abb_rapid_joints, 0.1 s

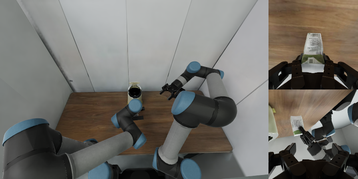R joints -204 -68 81 -38 -61 31, 460 -179 235, -52 77 -38, -86 -43 29, 80. L joints -236 -103 134 -136 -71 123, 403 42 126, 41 -3 -91, -6 100 -6, 39. Camera -63 73 926, 65 -3 -76, -3 -100 1
T_ROB_R: MoveAbsJ [-204.4,-68.0,80.6,-38.3,-60.8,31.3], vmax, fine, tool0;
T_ROB_R: g_MoveTo 80.3;
T_ROB_L: MoveAbsJ [-235.8,-103.2,133.7,-136.3,-70.8,122.8], vmax, fine, tool0;
T_ROB_L: g_MoveTo 39.1;

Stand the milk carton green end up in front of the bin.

T_ROB_R: MoveAbsJ [-204.6,-68.0,80.4,-38.3,-60.9,31.2], vmax, fine, tool0;
T_ROB_R: g_MoveTo 80.7;
T_ROB_L: MoveAbsJ [-236.6,-100.0,135.0,-138.8,-68.9,125.4], vmax, fine, tool0;
T_ROB_L: g_MoveTo 38.7;
